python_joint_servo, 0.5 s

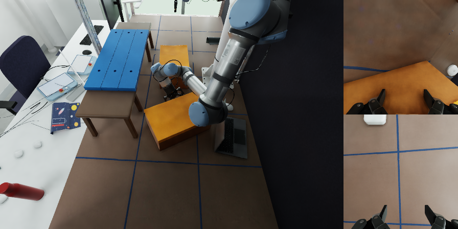R joints 93 -103 99 -86 139 0, 393 -839 202, 3 9 -100, -5 -99 -9, 87. L joints -40 -117 -99 -50 -128 33, 344 381 83, -52 34 -78, -83 -42 37, 88. Camera 378 1113 1013, 1 -56 -83, -100 -3 1
right.servo_j([1.632, -1.798, 1.732, -1.507, 2.433, 0.005])
right.gripper.move(0.087)
left.servo_j([-0.698, -2.043, -1.721, -0.871, -2.227, 0.579])
left.gripper.move(0.088)

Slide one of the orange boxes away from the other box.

left.servo_j([-0.687, -2.008, -1.759, -0.911, -2.228, 0.614])
